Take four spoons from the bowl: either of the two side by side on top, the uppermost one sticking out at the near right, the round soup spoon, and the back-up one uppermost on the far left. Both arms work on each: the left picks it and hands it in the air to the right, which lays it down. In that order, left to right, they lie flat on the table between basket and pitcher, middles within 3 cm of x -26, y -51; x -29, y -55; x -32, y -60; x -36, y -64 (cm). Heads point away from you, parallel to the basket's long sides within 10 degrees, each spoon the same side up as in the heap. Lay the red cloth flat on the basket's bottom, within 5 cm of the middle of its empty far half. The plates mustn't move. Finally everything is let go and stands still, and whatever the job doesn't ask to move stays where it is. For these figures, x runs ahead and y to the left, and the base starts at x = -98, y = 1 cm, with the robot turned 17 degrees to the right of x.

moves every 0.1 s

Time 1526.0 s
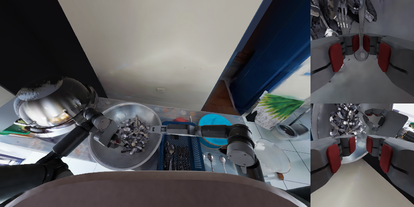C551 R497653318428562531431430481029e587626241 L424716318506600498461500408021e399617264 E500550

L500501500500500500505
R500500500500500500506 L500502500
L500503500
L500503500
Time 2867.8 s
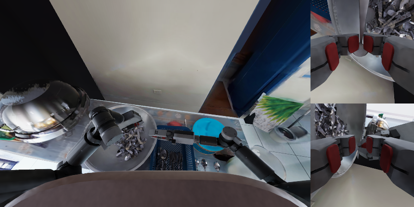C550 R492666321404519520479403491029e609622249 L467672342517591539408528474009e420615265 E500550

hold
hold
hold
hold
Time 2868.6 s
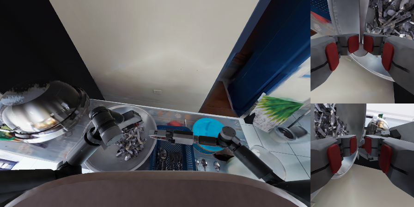C550 R490666322404518520480402492029e608622249 L467672342517591539408528474009e420615265 E500550

R486502501497501501506
R486502501497501501500
R491501501
R491501501498500500506
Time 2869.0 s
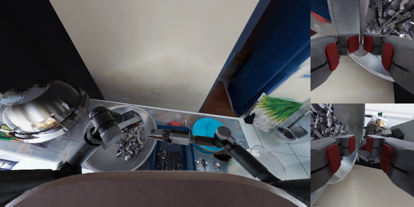C550 R486667322404518520481402496032e604622251 L467672342517591539408528474009e420615265 E500550

R488502502497500500500
R486501502497500501500
R487501501
R492501501
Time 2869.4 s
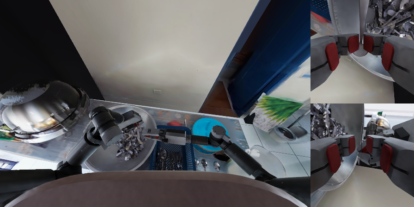C550 R481667323404518520481402499032e601622253 L467672342517591539408528474009e420615265 E500550

R492501501499501500500
R491501502498501500500
R491501501499500501506
R492502501
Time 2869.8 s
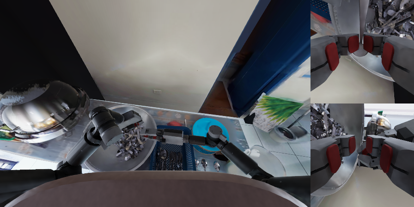C550 R477668323404518520481402501032e599622254 L467672342517591539408528474009e420615265 E500550

R493501501499500500500
R494501501
R494501501
R494501501
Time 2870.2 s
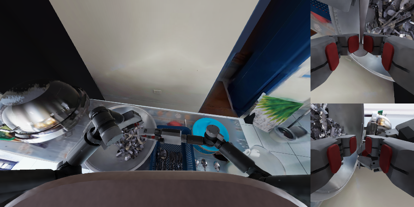C550 R474669324404518520482402502027e596621255 L467672342517591539408528474009e420615265 E500550

R495501501
R496500501500500500505
R496500501
R497500501
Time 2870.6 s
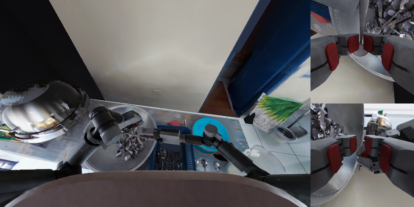C550 R473669324404518520482402502029e595621256 L467672342517591539408528474009e420615265 E500550

R497501501500500500506
R497501501
R498500500
R498500500500500500505
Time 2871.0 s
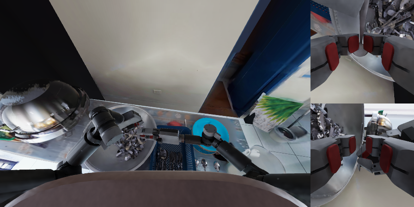C550 R471669324404518520481402502031e594621257 L467672342517591539408528474009e420615265 E500550

R498501500500500500505
R498501501
R498501501
R497500501500500500506
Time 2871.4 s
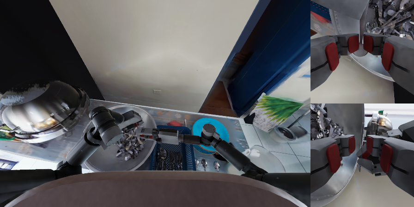C550 R471670324404519520481402502031e593620257 L467672342517591539408528474009e420615265 E500550

R497500500
R498500500
R498500501500500500506
R498501501
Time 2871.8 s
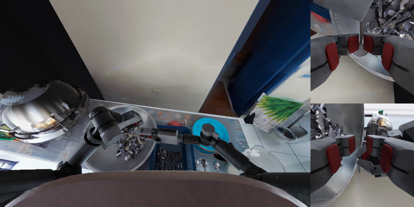C550 R469670324404519520481402502028e592620258 L467672342517591539408528474009e420615265 E500550

R498500501
R499500500500500500505
hold
hold
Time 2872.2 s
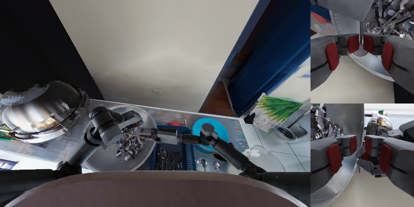C550 R469670325404519520481402502025e592620258 L467672342517591539408528474009e420615265 E500550

hold
hold
hold
hold
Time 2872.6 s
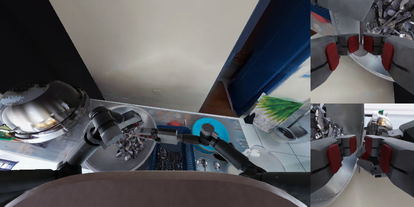C550 R469670325404519520481402502026e592620258 L467672342517591539408528474009e420615265 E500550

R500500500500500500505
hold
hold
hold
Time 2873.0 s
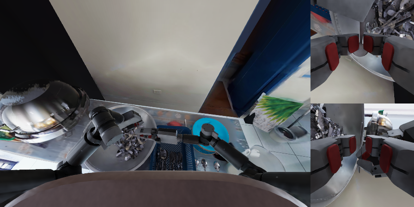C550 R469670325404519520481402502028e592620258 L467672342517591539408528474009e420615265 E500550

R500500500500500500505
hold
hold
R500500500500500500506
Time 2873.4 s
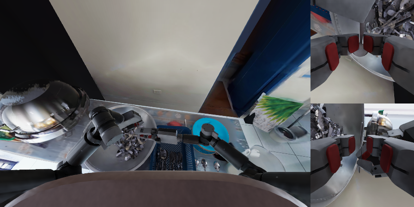C550 R469670325404519520481402502032e592620258 L467672342517591539408528474009e420615265 E500550

hold
hold
R500500500500500500506
hold
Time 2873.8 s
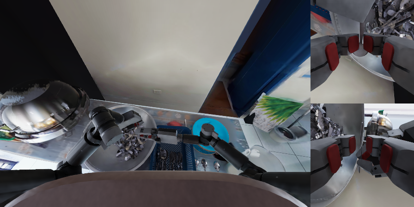C550 R469670325404519520481402502028e592620258 L467672342517591539408528474009e420615265 E500550

hold
R500500500500500500506
hold
hold
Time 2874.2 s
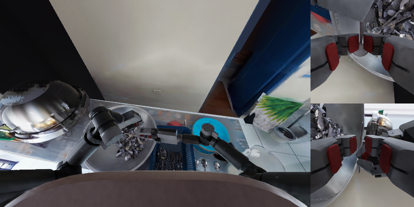C550 R469669325404519520481402502028e592620258 L467672342517591539408528474009e420615265 E500550

hold
hold
hold
hold
